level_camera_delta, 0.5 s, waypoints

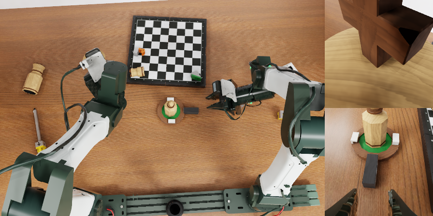R 144 833 307, -86 52 -3, -4 0 100, 32. L -201 738 388, -38 46 80, 88 -10 47, 53. Camera 895, -1 94 33, 100 1 0

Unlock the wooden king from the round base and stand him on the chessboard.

R500500500500500500501 L430547501496483509459
